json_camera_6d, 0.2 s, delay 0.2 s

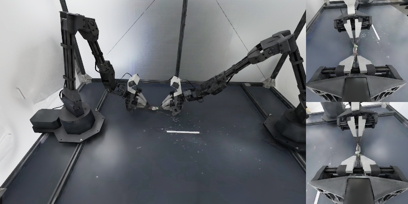R 43 29 820, -87 34 35, 10 -57 82, 6. L -31 23 823, 85 47 23, -13 62 -77, 3. Camera 552, 0 -79 -61
{"right": {"position": [0.043, 0.029, 0.820], "rotation": [-0.478, -0.748, -0.461, 0.103, -0.569, 0.816], "gripper": 0.006}, "left": {"position": [-0.031, 0.023, 0.823], "rotation": [0.507, -0.628, -0.591, -0.131, 0.621, -0.773], "gripper": 0.003}}

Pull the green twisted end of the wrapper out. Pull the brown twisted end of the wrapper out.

{"right": {"position": [0.046, 0.026, 0.819], "rotation": [-0.484, -0.745, -0.458, 0.104, -0.569, 0.815], "gripper": 0.000}, "left": {"position": [-0.038, 0.020, 0.825], "rotation": [0.516, -0.628, -0.582, -0.104, 0.629, -0.771], "gripper": 0.000}}
